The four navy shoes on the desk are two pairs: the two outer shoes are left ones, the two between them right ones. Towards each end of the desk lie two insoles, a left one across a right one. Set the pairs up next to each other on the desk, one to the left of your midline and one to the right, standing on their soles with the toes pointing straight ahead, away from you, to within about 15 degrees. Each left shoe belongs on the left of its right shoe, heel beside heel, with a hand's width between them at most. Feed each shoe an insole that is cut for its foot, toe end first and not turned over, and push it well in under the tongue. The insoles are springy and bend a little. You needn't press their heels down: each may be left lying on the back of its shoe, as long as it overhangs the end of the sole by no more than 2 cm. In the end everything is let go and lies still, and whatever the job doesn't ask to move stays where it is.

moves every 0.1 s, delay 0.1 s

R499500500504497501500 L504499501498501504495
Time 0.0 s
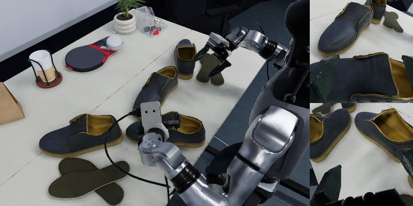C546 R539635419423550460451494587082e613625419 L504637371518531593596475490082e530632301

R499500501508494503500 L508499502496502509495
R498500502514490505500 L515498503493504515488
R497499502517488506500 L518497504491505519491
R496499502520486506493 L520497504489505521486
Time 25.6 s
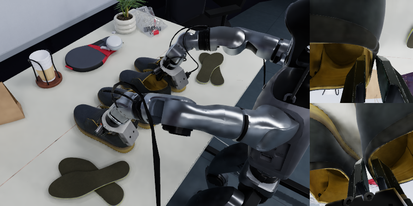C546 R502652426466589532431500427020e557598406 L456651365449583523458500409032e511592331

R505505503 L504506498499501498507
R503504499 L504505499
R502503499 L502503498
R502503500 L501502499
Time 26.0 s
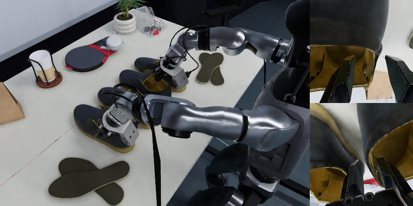C546 R503652427467589532432502427021e557598406 L457652365450583524457500410038e511592330

R503495497 L505496497
R505487495 L508489495
R510473488499500500507 L517476494
R512463481499500501507 L523466494
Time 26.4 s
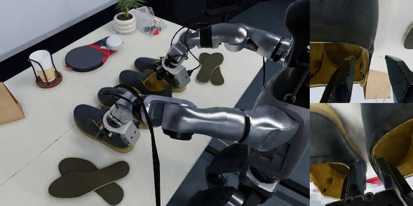C546 R505650427469589534432504427022e559595408 L459649363450584523458500409038e512590327

R515458477498499501516e521473518 L528462492
R515459473498498500513e519478512 L532465494
R508472479497498500507 L523480498
R501485485498498501500 L514493502
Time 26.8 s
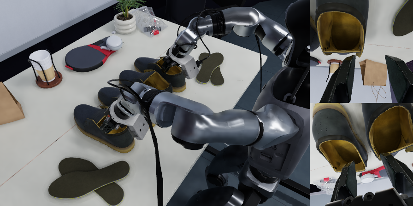C546 R511635422469589535431504428039e566586414 L466634358449583523459500409038e515581317

R499496491 L506501504
R498497493 L503499505
R498497495 L502498505
R498497496 L502498505
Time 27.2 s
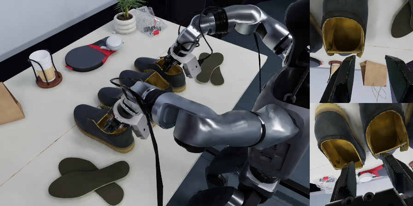C546 R511635421469589534432504427039e566585414 L468635358450584522458499409038e516581316

R498497496 L502499504
R499498497 L501500503
hold
hold
